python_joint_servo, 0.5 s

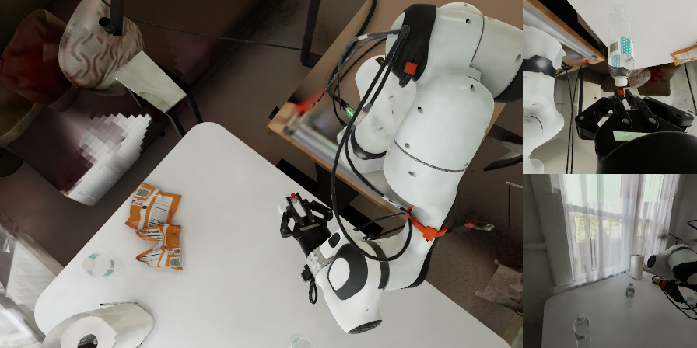R joints -25 -2 43 -139 -34 85 155, 305 -69 221, -47 -75 -47, 85 -53 -1, 22. Camera 508 -18 1145, -22 -16 -96, -59 80 0
arm.servo_j([-0.445, -0.027, 0.754, -2.432, -0.600, 1.486, 2.700])
arm.gripper.move(0.022)

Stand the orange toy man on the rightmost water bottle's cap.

arm.servo_j([-0.445, -0.026, 0.753, -2.439, -0.603, 1.503, 2.706])
arm.gripper.move(0.000)
